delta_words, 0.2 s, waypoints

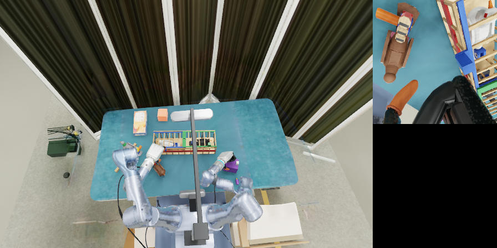R 260 1284 446, 9 99 -10, 29 7 96, 70, tips -43 81 128, -59 139 143, -43 77 79, -57 76 66, -73 78 57. L -182 1195 473, 36 93 6, 38 -21 90, 51, tips 16 88 127, 34 136 143, 30 84 80, 44 81 69, 59 84 56. Camera 1354, -2 86 51, 100 2 0

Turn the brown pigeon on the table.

R left 33 up 3 near 2 tipaway 1 cw 5 tipright 1 close 44t500500500i500500500l500500500 L left 1 down 7 near 16 tipaway 1 cw 5 tipleft 5 open 8t500499501i500501500l500500500
